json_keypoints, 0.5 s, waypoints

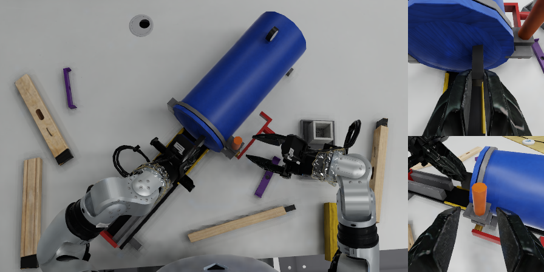R 258 -90 146, 35 88 -32, 92 -39 -5, 36. L 268 27 117, 55 -53 -65, -68 -73 2, 10. Camera 123 12 839, 23 -1 -97, -4 -100 0
{"right": {"points": [215.6, -195.8, 184.1, 232.4, -79.5, 147.1, 283.6, -101.0, 144.4]}, "left": {"points": [201.9, 90.3, 194.5, 257.7, 15.8, 117.3, 278.3, 37.8, 116.8]}}

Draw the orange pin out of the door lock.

{"right": {"points": [224.7, -173.9, 176.2, 241.4, -58.1, 137.3, 293.3, -80.3, 134.8]}, "left": {"points": [202.9, 91.4, 194.5, 262.8, 20.9, 117.1, 278.6, 38.5, 117.0]}}
